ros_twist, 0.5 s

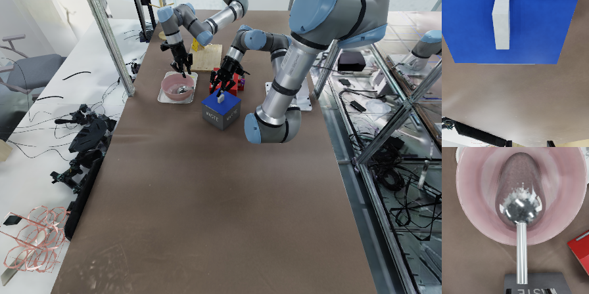R 598 71 218, -23 18 -96, -65 -76 1, 36. L 433 262 253, 45 60 -66, -80 61 0, 36. Camera 377 1125 1005, 2 -58 -81, -100 -3 0

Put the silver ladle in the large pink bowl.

right_twist: {linear: {x: 0.000, y: 0.000, z: 0.000}, angular: {x: 0.00, y: 0.00, z: 0.00}}
right_gripper: {position: 0.036}
left_twist: {linear: {x: 0.000, y: 0.000, z: 0.000}, angular: {x: 0.00, y: 0.00, z: 0.00}}
left_gripper: {position: 0.036}
